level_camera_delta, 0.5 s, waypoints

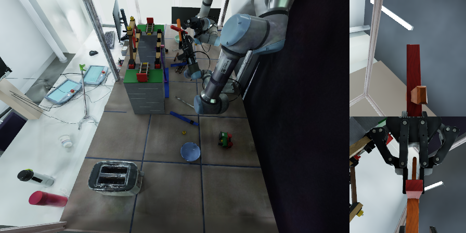R 68 493 1133, -65 -30 -70, 68 -65 -34, 34. L 61 528 1069, -34 -70 63, 69 -64 -34, 20. Camera 1019, 1 82 57, 100 -1 0

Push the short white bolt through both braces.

R477594667531493479501 L500500500500500500480
